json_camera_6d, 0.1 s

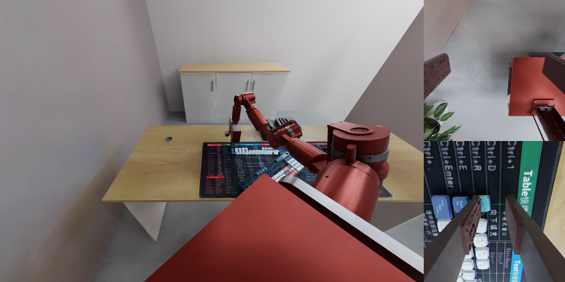R 129 29 908, 0 77 64, -1 -64 77, 24. L -567 439 342, 2 77 64, 76 -42 49, 94. Base. Head -40 40. Camera 631, 0 -77 -64
{"right": {"position": [0.129, 0.029, 0.908], "rotation": [-1.000, 0.006, -0.008, -0.010, -0.640, 0.768], "gripper": 0.024}, "left": {"position": [-0.567, 0.439, 0.342], "rotation": [-0.646, -0.476, 0.597, 0.763, -0.422, 0.490], "gripper": 0.094}, "base": [0.000, 0.000, 0.000], "head": [-0.697, 0.698]}

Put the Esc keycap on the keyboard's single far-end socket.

{"right": {"position": [0.128, 0.022, 0.916], "rotation": [-1.000, 0.007, -0.008, -0.010, -0.639, 0.769], "gripper": 0.022}, "left": {"position": [-0.567, 0.439, 0.342], "rotation": [-0.646, -0.476, 0.597, 0.763, -0.422, 0.490], "gripper": 0.094}, "base": [0.000, 0.000, 0.000], "head": [-0.695, 0.696]}
